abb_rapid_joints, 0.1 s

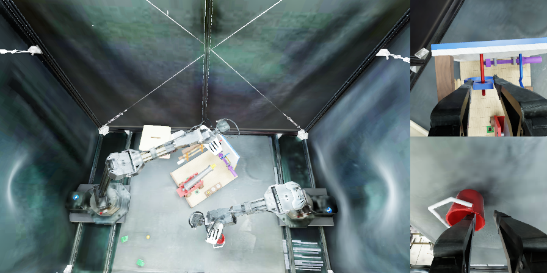R joints 11 25 7 14 67 22, -131 -89 39, -19 -20 -96, 94 -30 -13, 22. L joints 24 28 -31 6 64 -13, 261 -58 217, 27 -40 -88, -82 -57 0, 25. Camera -209 9 1248, 44 -1 -90, 2 -100 2
T_ROB_R: MoveAbsJ [10.8,25.0,6.5,14.2,66.9,22.3], vmax, fine, tool0;
T_ROB_R: g_MoveTo 22.4;
T_ROB_L: MoveAbsJ [24.0,28.3,-30.9,6.3,63.9,-12.7], vmax, fine, tool0;
T_ROB_L: g_MoveTo 25.4;

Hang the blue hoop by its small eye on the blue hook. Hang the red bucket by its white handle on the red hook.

T_ROB_R: MoveAbsJ [11.3,25.0,7.2,14.3,66.9,22.2], vmax, fine, tool0;
T_ROB_R: g_MoveTo 0.0;
T_ROB_L: MoveAbsJ [24.0,28.0,-30.1,6.1,64.2,-12.7], vmax, fine, tool0;
T_ROB_L: g_MoveTo 0.0;
